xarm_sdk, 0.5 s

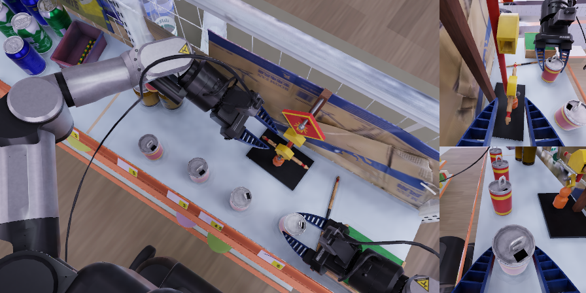R 329 -130 50, 10 86 -50, 99 -12 0, 52. L 458 31 146, 0 -89 -45, -100 0 1, 39. Camera 201 4 843, 25 15 -96, 52 -85 0
right.set_servo_cartesian([328.9, -129.6, 49.6, -179.5, -59.9, 82.9])
right.set_gripper_position(429)
left.set_servo_cartesian([458.0, 30.6, 145.5, 179.4, -63.4, -89.2])
left.set_gripper_position(322)

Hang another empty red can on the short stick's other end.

right.set_servo_cartesian([328.9, -128.6, 61.4, -180.2, -60.0, 83.6])
right.set_gripper_position(362)
left.set_servo_cartesian([458.0, 30.7, 145.3, 179.2, -63.4, -89.1])
left.set_gripper_position(332)
